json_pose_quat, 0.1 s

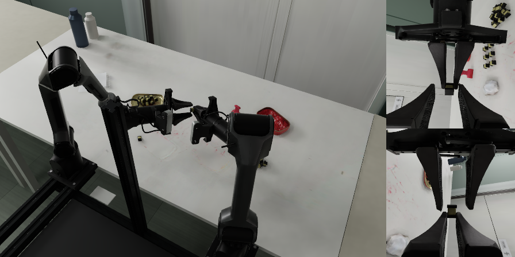R 323 -4 155, 43 89 -17, 27 5 96, 12. L 303 22 162, 75 -64 -15, -25 -6 -97, 33. Camera -400 -388 925, 60 33 -72, 49 -87 0
{"right": {"position": [0.323, -0.004, 0.155], "rotation": [0.076, 0.252, 0.722, 0.640], "gripper": 0.012}, "left": {"position": [0.303, 0.022, 0.162], "rotation": [0.209, -0.392, 0.651, -0.616], "gripper": 0.033}}

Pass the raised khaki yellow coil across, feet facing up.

{"right": {"gripper": 0.007}, "left": {"position": [0.305, 0.022, 0.159], "rotation": [0.208, -0.395, 0.655, -0.609], "gripper": 0.034}}
